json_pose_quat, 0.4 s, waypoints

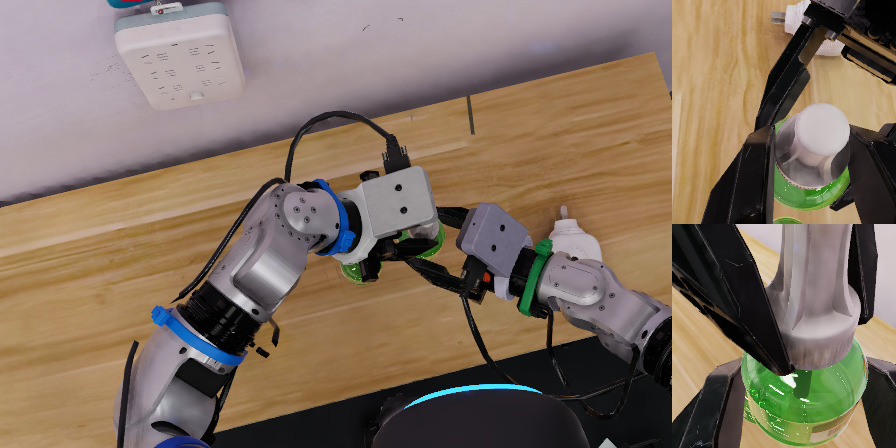R 285 -28 121, 43 83 -35, 88 -47 -2, 46. L 286 -28 158, 10 -76 -64, -99 -15 2, 28. Camera 70 68 1067, 24 -1 -97, -6 -100 0
{"right": {"position": [0.285, -0.028, 0.121], "rotation": [0.299, -0.707, -0.420, -0.484], "gripper": 0.046}, "left": {"position": [0.286, -0.028, 0.158], "rotation": [0.282, 0.691, -0.587, 0.314], "gripper": 0.028}}

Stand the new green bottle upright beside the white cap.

{"right": {"position": [0.285, -0.028, 0.122], "rotation": [0.222, -0.764, -0.310, -0.521], "gripper": 0.030}, "left": {"position": [0.287, -0.027, 0.163], "rotation": [0.226, 0.777, -0.470, 0.352], "gripper": 0.010}}
